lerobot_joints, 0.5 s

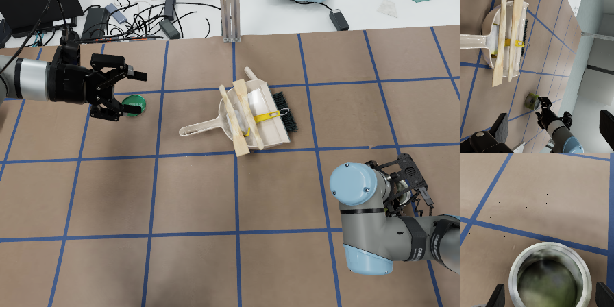R joints 91 -79 143 -167 -127 72, 395 -396 68, 17 -60 -79, -96 -26 -1, 88. L joints -70 -98 -105 -91 29 15, 559 185 304, 8 -90 -42, 30 -38 87, 88. Camera 178 -17 824, 41 4 -91, -2 -100 -5
{"right_j1.pos": 90.7, "right_j2.pos": -78.9, "right_j3.pos": 143.1, "right_j4.pos": -167.1, "right_j5.pos": -126.9, "right_j6.pos": 71.8, "right_grip.pos": 100, "left_j1.pos": -69.9, "left_j2.pos": -98.3, "left_j3.pos": -104.6, "left_j4.pos": -91.4, "left_j5.pos": 28.6, "left_j6.pos": 15.5, "left_grip.pos": 100}

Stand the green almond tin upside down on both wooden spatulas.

{"right_j1.pos": 89.3, "right_j2.pos": -76.0, "right_j3.pos": 143.7, "right_j4.pos": -171.5, "right_j5.pos": -126.5, "right_j6.pos": 70.1, "right_grip.pos": 100, "left_j1.pos": -69.9, "left_j2.pos": -98.4, "left_j3.pos": -104.6, "left_j4.pos": -91.4, "left_j5.pos": 28.6, "left_j6.pos": 15.5, "left_grip.pos": 100}
